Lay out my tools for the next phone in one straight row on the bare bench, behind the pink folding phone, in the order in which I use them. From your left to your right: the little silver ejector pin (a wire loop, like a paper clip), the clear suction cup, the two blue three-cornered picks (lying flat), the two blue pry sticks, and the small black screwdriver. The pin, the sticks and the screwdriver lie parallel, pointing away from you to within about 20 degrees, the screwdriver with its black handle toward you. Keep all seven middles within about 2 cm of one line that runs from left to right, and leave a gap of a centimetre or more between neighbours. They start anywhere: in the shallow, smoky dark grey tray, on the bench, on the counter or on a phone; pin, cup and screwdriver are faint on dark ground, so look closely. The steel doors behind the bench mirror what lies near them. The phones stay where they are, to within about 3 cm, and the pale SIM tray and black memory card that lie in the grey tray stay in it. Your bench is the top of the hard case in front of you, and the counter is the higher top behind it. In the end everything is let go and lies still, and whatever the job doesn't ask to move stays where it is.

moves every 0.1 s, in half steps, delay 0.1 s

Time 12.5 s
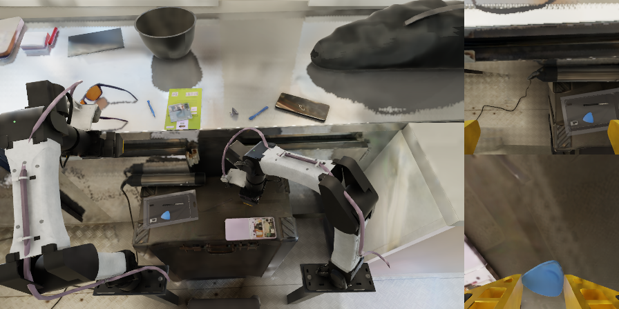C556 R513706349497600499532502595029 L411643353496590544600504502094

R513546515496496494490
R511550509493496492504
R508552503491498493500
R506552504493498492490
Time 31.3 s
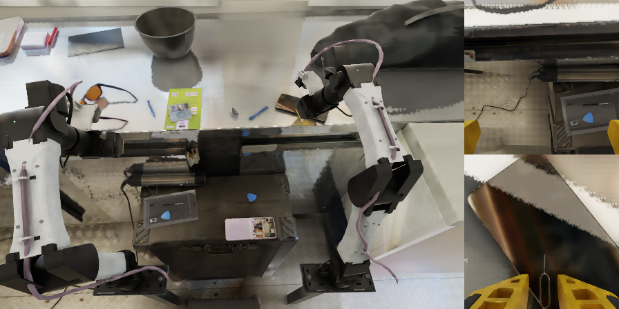C556 R555651399473587541584500554020 L411643353496590544600504502094

R500510500
R502510500
R502510500
R502510500498500500495
R500510500498500500495
R500510498496500500495
R500510498496500498495
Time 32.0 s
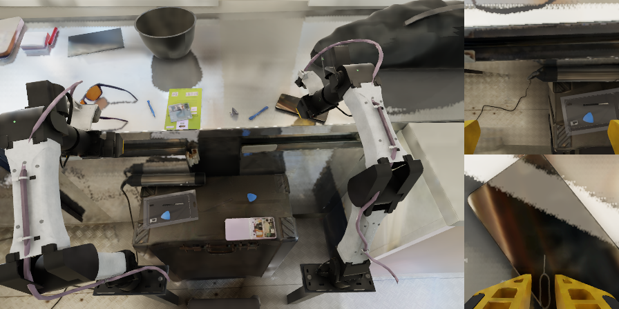C556 R555651399473587541584500554016 L411643353496590544600504502094

R500510500498500500495
R500508502498500500495
R502510498496500498495
R500510498496500498495
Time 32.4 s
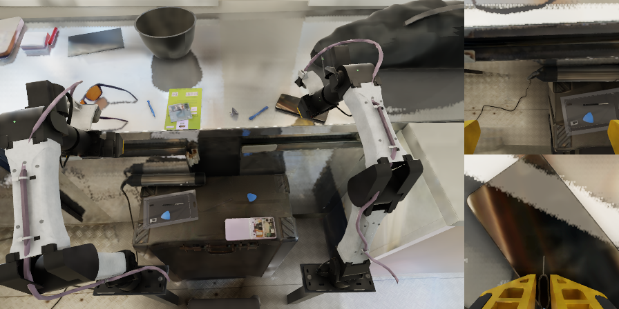C556 R555651400473587541584500554007 L411643353496590544600504502094

R500508498498500500495
R500508500
R502510498
R500510496
R500510496496500498509
R500510496
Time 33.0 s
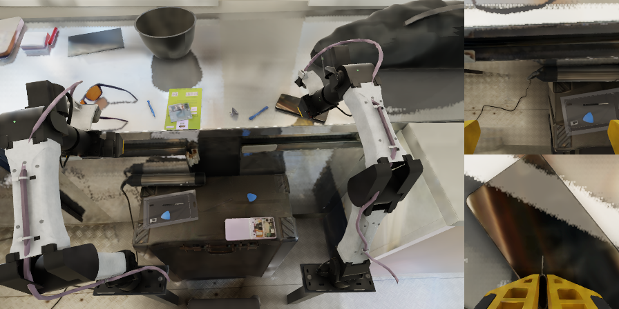C556 R555651400473587541584500554005 L411643353496590544600504502094

R502510498
R502508498
R502508498
R502508500
R502508500
R502508500
R502508500
R502508500
R502508500
R502508500
R502508500
R502490494502500500500
R503472488508500501500
R506448470510500501500
R506424447510500501500
R507422453512500503500
R506424468518500503500
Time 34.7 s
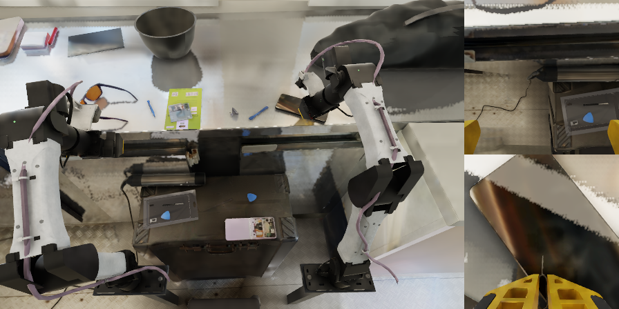C556 R555651396474589538584502554005 L411643353496590544600504502094

R503426486522500502500
R503426486522500502500
R503426486522500504500
R503426486522500504500
R503428488522500502500
R501438490518500503500
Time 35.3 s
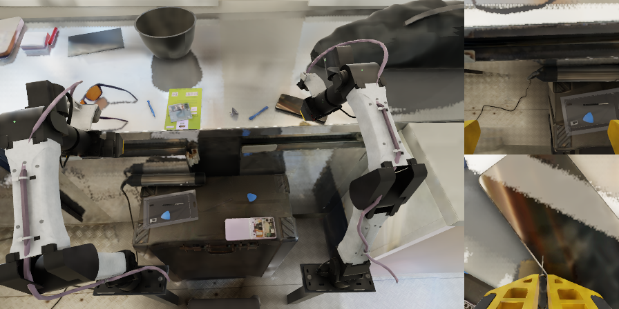C556 R556649394474588539584501554005 L411643353496590544600504502094

R502458496514500503500
R500484500
hold
R498508504
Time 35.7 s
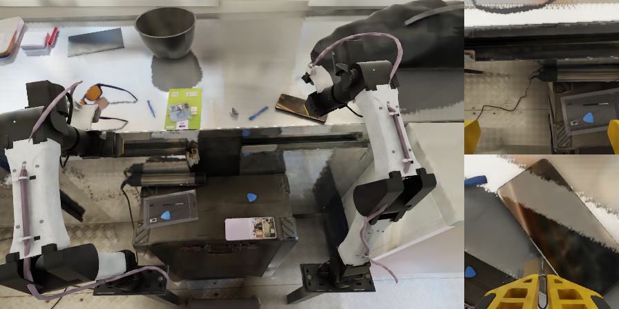C556 R556641393473585546584498554005 L411643353496590544600504502094

R498508502
R498508502
R498510502
R498510500
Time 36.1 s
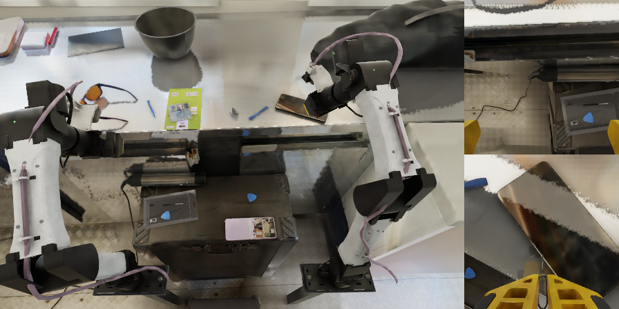C556 R556641393472584546584498554005 L411643353496590544600504502094

R500510500
R500508500
R500504500
R500504500
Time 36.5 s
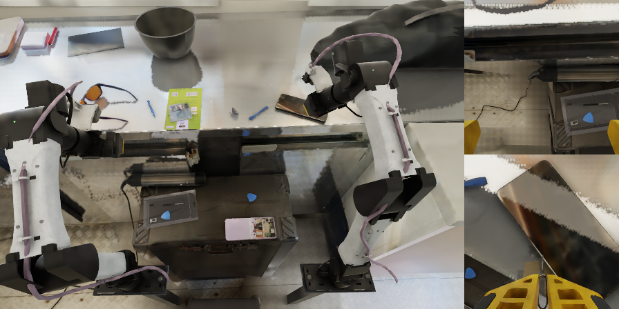C556 R556641393472584546584498554005 L411643353496590544600504502094

R481510483498504498500
R460514467498506498500
R444510450498510500500
R436498440502514500500
R446492446504518500500
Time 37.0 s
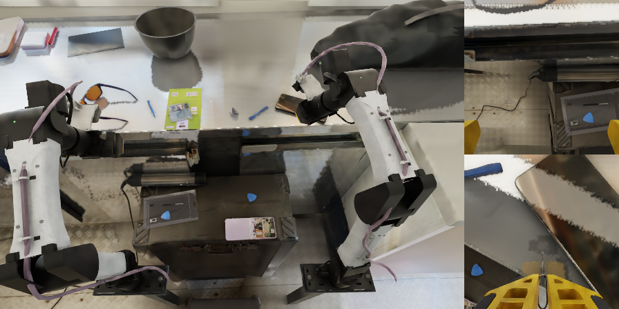C556 R549646388472586543584500555005 L411643353496590544600504502094

R448500450504522500500
R451512453502524500500
R448518452500524498500
R449524456502526498500
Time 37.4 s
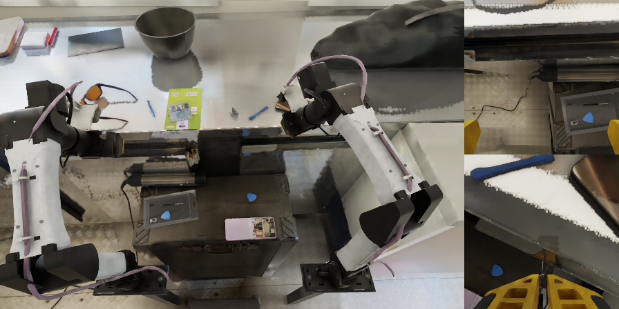C556 R538648379474586544586500551005 L411643353496590544600504502094

R449528461504526500500
R453530465504526500500
R456536471504526500500
R456540475504526500500
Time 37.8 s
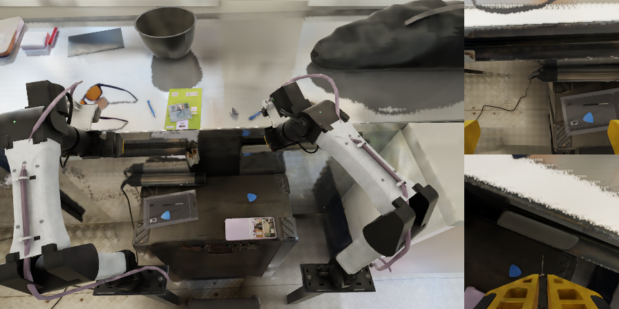C556 R527655372477586545589499546005 L411643353496590544600504502094

R456546477504526498500
R475526486504522498500
R473532488504522498500
R465544490504522498500
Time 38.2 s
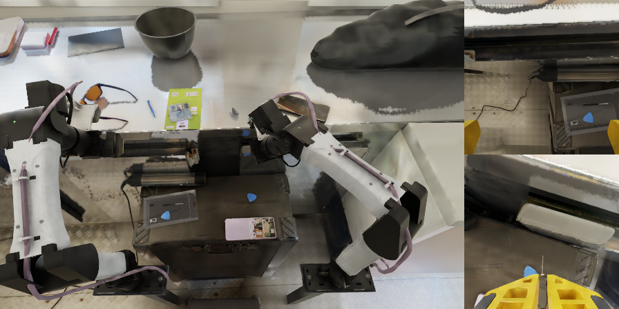C556 R519662368480586547592499540005 L411643353496590544600504502094

R453562481502520496500
R469552490500518496500
R469554490500520494500
R463554491504520496500
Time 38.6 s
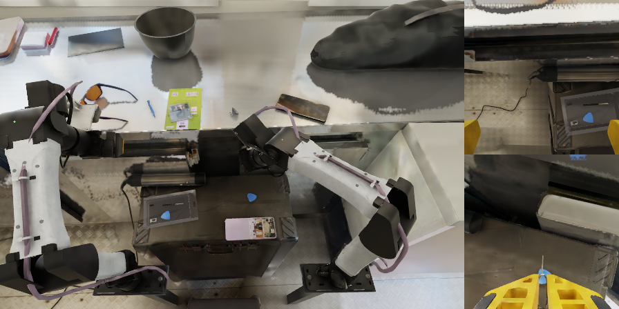C556 R513669365482586548594500535005 L411643353496590544600504502094

R449566484504520496500
R467554488502518494500
R469554490502518494500
R463552491504520496500
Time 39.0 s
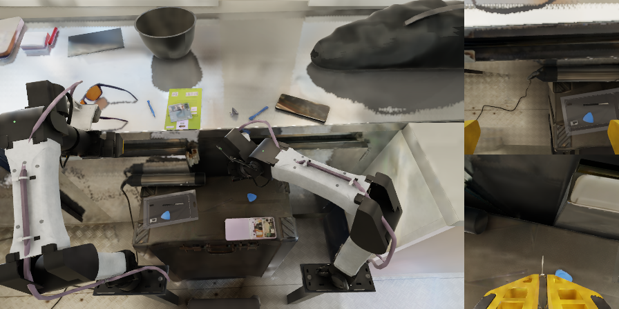C556 R505677362485586549595500530005 L411643353496590544600504502094

R451566483504520496500
R465554486502516494500
R465550488504518496500
R459548491506520498500
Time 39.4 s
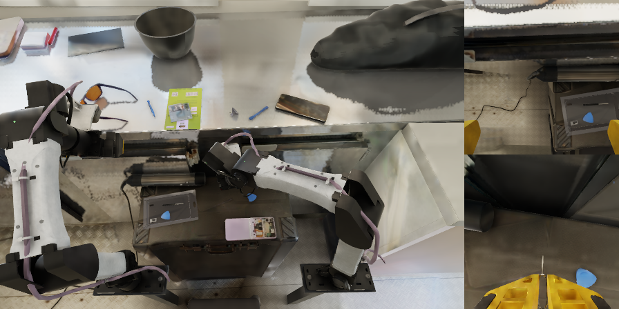C556 R498686359488587548597499526005 L411643353496590544600504502094

R445558486506520498500
R457538493506516498500
R452530501510516503500
R444528506512516505500
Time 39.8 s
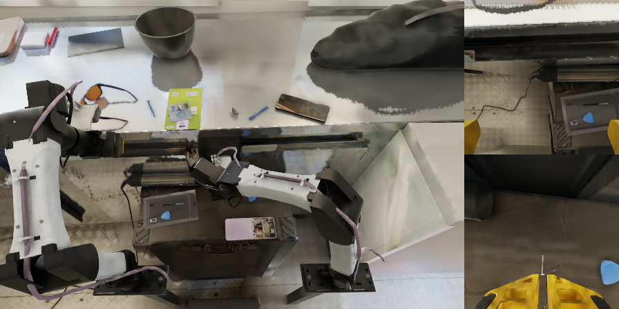C556 R493696355494588547598496520005 L411643353496590544600504502094

R436540503512516505500
R444552498510514501500
R454544503510514501500
R463532509510512501500
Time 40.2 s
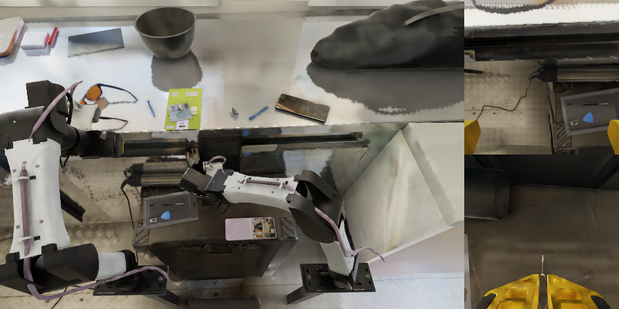C556 R485704353495588548599497516005 L411643353496590544600504502094

R467522512510510503500
R473514510510508503500
R477512510510506501500
R479512510510506499500
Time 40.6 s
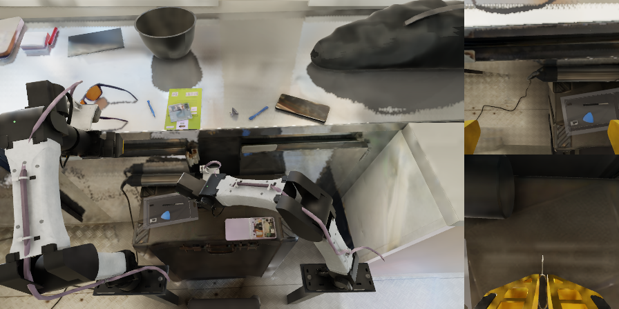C556 R483709353496587548599498513005 L411643353496590544600504502094

R479514510510504499500
R481514509510504499500
R483514509508504499500
R483514509508504499500
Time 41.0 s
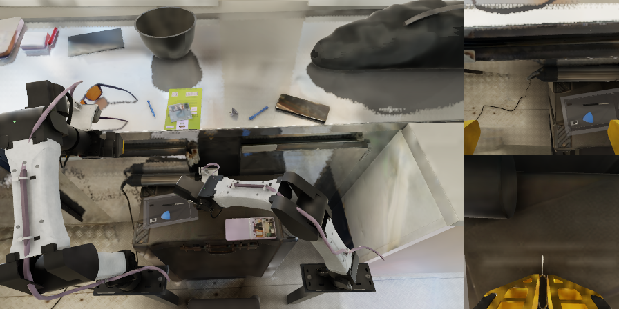C556 R481712354496587548599498512005 L411643353496590544600504502094

R483510509508504499500
R485504509510504499500
R485498509510504501500
R485498509510504501500
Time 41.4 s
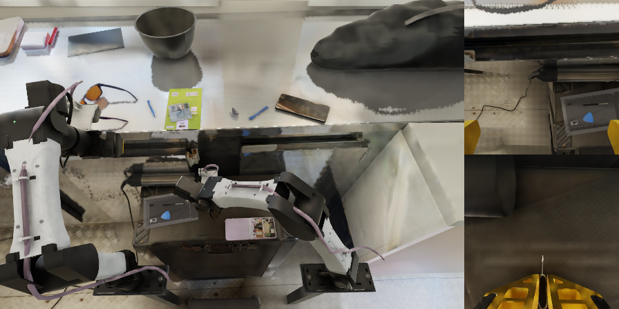C556 R481714354496587548599497512005 L411643353496590544600504502094

R486498507508502499500
R488500507508502499500
R490498505508502499500
R494498504
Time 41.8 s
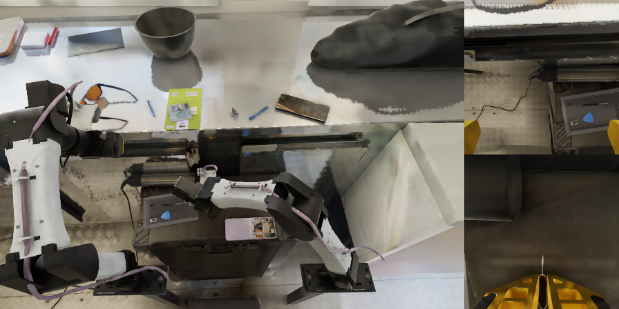C556 R480714354496586550599497512005 L411643353496590544600504502094

R496498504
hold
hold
hold
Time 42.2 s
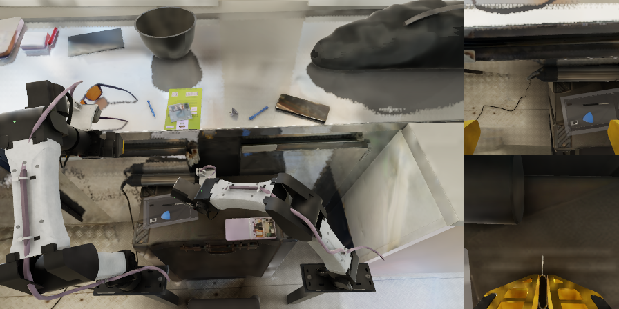C556 R480714355497585552599497511005 L411643353496590544600504502094

hold
R500502500498500500516
R500500498498500500516 L500500500500500496500
R498484500500500504509 L525498510504508496500
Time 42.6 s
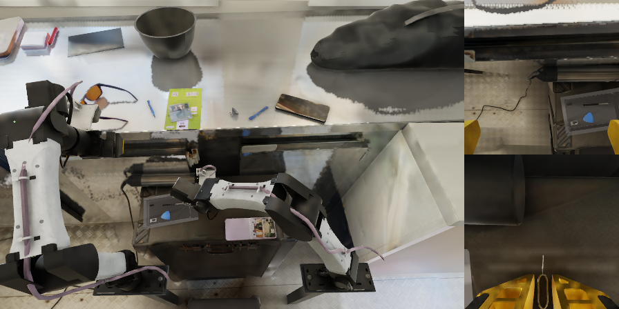C556 R479714355497585552599497511016 L411643353496590544600504502094

R494468502502500506500 L554496522506518496500
R492454505505500510500 L576496531508526495493
R488440507507500512500 L585496534510528495493
R490430507507500514500 L580498532508524495500
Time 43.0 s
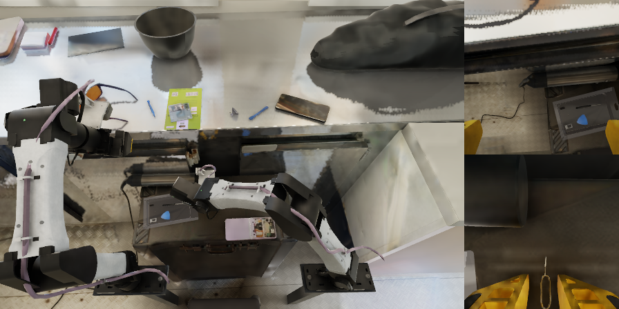C556 R479713355496585553599498511020 L419642356500588548600504491089

R492416505509500513500 L580502532506524494495
R498408502509500513500 L581506534504524494495
R502404502507500514500 L583504536506526494500
R502420500507500512500 L560502524504518494500
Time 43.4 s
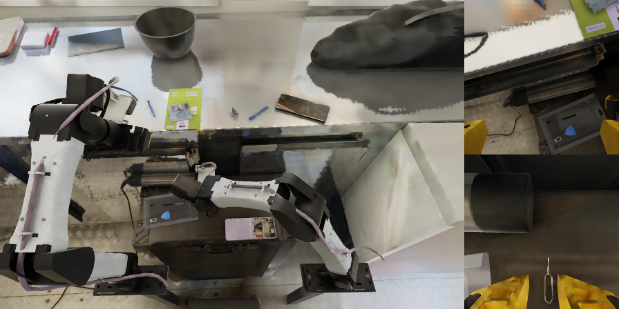C556 R478708356494584554599500511020 L433642361509585551597504476083

R518436499505500510500 L562498524506518494495
R536450495502500506500 L570496529508522493495
R554458492 L587496534508526493500
R546466493 L562496526504520494500
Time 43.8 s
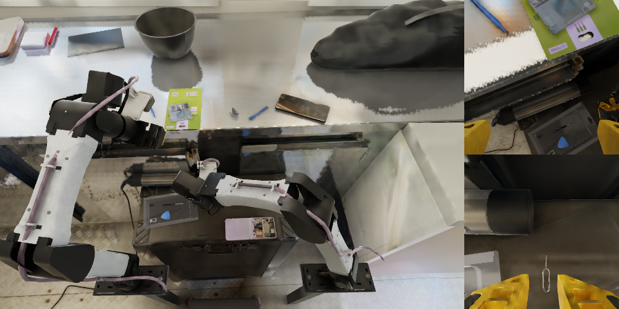C556 R480702355491583556599503511020 L444642365517584552593504465079

R556470494 L564490526506520494494
R572472495 L572482531509524491494
R588472492500498498500 L589482536511530491500
R566472493 L566488525508522493500
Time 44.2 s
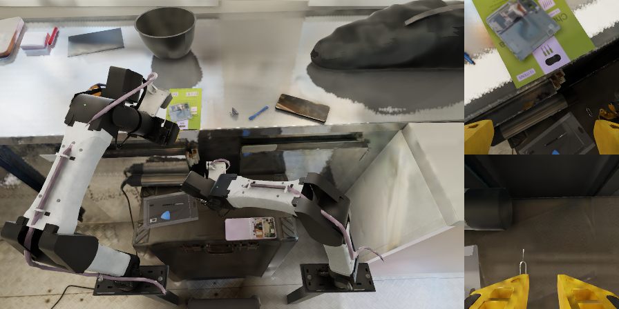C556 R488700354492582556599503509020 L454642370524582552589502455073

R566474491 L568490523508524493495
R577478489 L574484527509526491495
R595478487496496498500 L591482534511532489500
R572478491 L568490523507526491500
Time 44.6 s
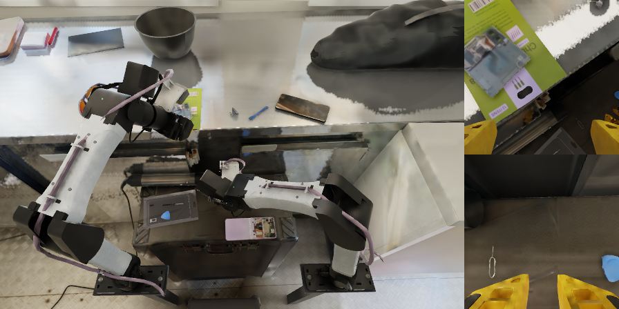C556 R498698353493582556600503509020 L465641374533579552583502445069

R567480489498494500500 L570490523505526492495
R577486483496494498500 L576484527507528491495
R593486481496494496500 L592482532509534489500
R569484487498494498500 L572490521507526491500
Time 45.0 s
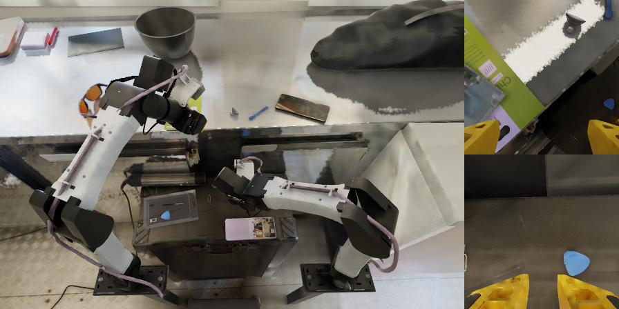C556 R509695352493583556600502508020 L476641378542577549576500435064

R571486485498494498500 L570490519507526491495
R581494480496492496500 L574486523507528489495
R597492479494494496500 L588482528509532487500
R597488479496494498500 L584490524507532489500
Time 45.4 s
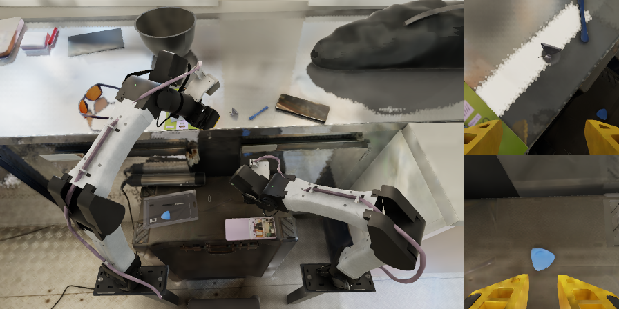C556 R521693351494583556600502508020 L486640382550574546568500427060

R597490477494492496500 L576492519505528490500
R598496473494490494500 L567488517507526489500
R596500473494490494500 L547488509505520492500
R594502471494490494500 L530492500504514496500
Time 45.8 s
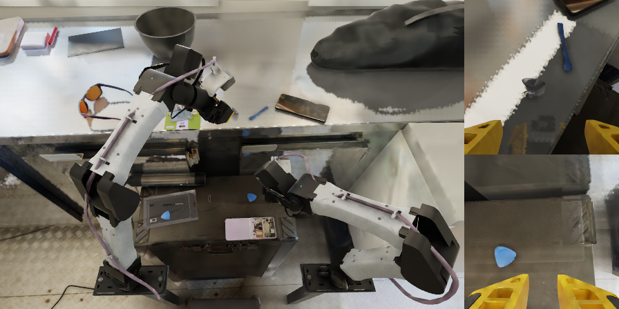C556 R536689351494583556600502507020 L496639386558570541559499419060

R594502471492488495500 L518494497502510496500
R592504469492488495500 L516494497502508498500
R588504470492486495500 L514496497500508498500
R584506468492486495500 L514498497500506498500
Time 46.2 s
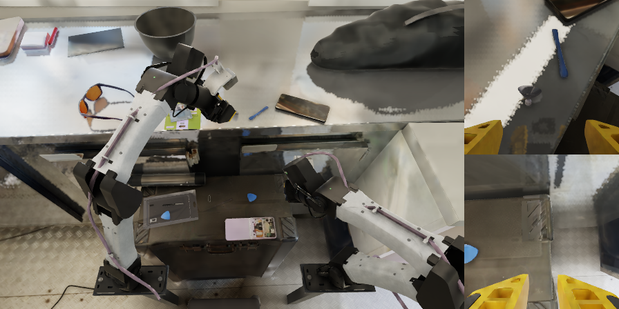C556 R552686349496583556600501505020 L498639386560569540557499418060

R582508468492484497500 L512500497
R580508468492484497500 L508502497
R576508467492482497500
R568510467492480499500
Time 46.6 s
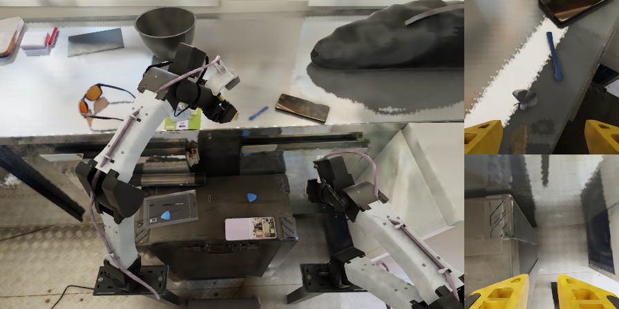C556 R568684348499584555600500502020 L499639386561569539555499416060

R556512470492478499500
R542514471494476500500
R528514474494476500500
R508512477496478502500
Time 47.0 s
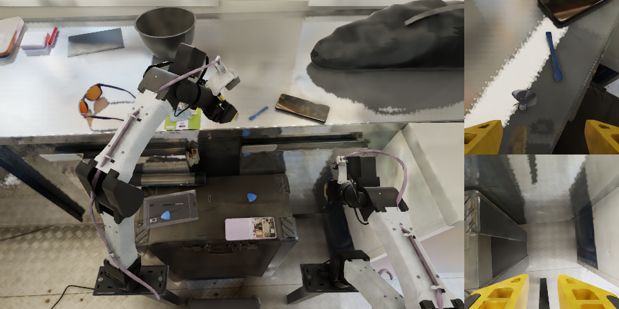C556 R581683346501585553600498502020 L499639386561569539555498416060

R503512480496480502500
R505510482498484504500
R507508483498488504500
R503506484498488504500
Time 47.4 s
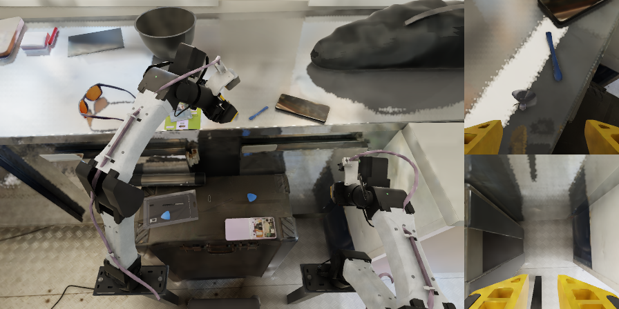C556 R585684345500585552600497505020 L499639386561569539555498416060

R501506486498488504500
R503504488498488504500
R503502488500488504500
R499500490500488504500
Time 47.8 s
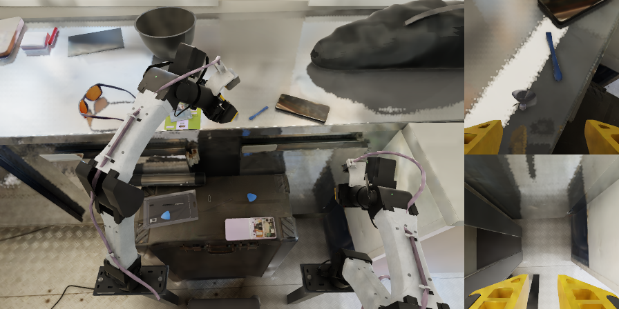C556 R588684343500586551600497506020 L499639386561569539555499416060

R493498492500490504500
R487498493500490506500
R488498495502492506500
R488496495504492506500
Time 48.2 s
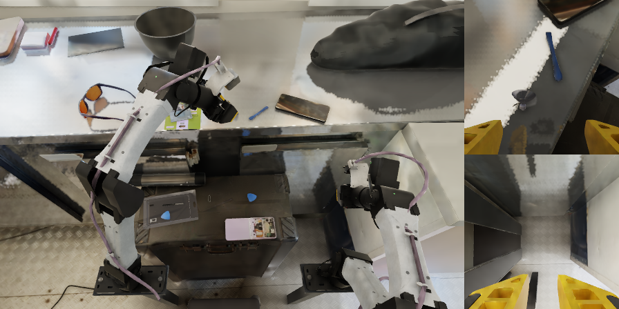C556 R589685343499587550600497508020 L499639386561569539555499416060

R488496495502492504500
R490496495502494504500
R494498496
R496498500
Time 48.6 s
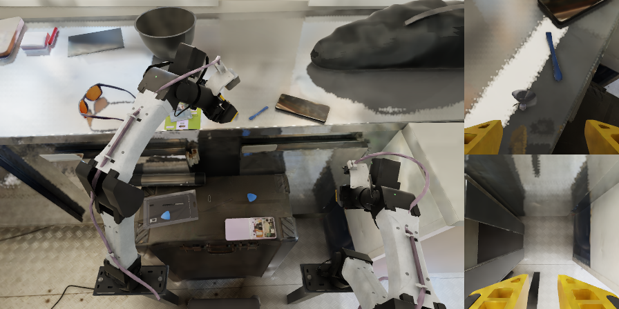C556 R588685342496586550599499510020 L499639386561569539555499416060

hold
hold
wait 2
L511516519504508498500
L525534538508516495500
